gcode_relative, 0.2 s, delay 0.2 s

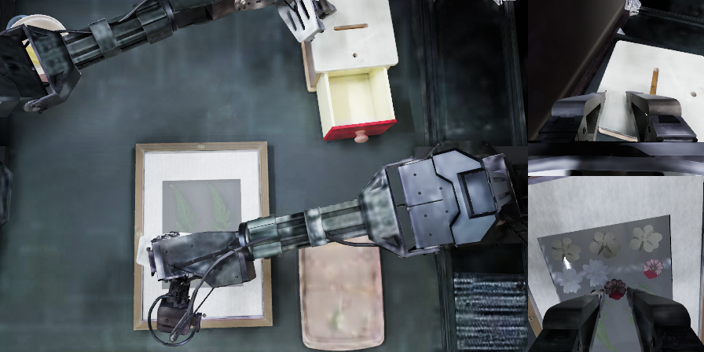R -97 29 54, 1 -3 -100, 15 99 -3, 21. L 328 -198 122, 30 -73 -62, -93 -38 -1, 24. Camera -79 -55 810, 14 -4 -99, -1 -100 4

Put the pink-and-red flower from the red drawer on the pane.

T1 G91 G1 X-1.6 Y0.8 Z-6.8 A-0.2 B-0.1 C0.0 S19.2
T2 G91 G1 X-0.6 Y-0.8 Z0.6 A0.0 B0.0 C0.0 S23.8
